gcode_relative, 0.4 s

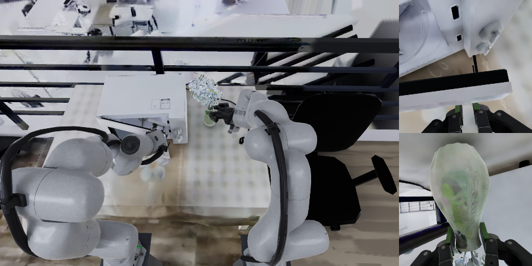R 717 -69 132, 52 77 -38, -83 56 -1, 43. L 453 186 169, 48 -12 -87, -25 -97 0, 19. Camera -140 -28 1201, 55 1 -84, 2 -100 0

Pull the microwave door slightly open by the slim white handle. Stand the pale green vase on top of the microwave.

T1 G91 G1 X-0.4 Y-0.6 Z3.5 A0.0 B0.0 C0.0 S3.2
T2 G91 G1 X-7.7 Y2.8 Z0.0 A0.0 B0.0 C-1.2 S0.0
